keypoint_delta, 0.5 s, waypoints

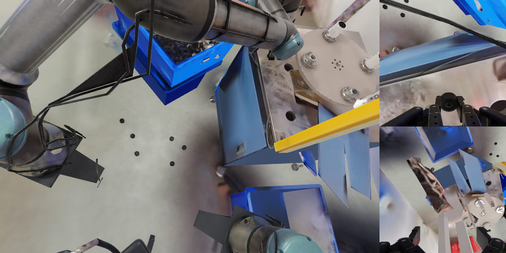R 757 85 -18, 16 87 46, -93 -3 38, 88. L 449 606 539, 34 94 -7, 20 0 98, 28. Camera 1249, 18 93 33, 98 -19 0

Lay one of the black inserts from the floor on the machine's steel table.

L500499500504501519495501480
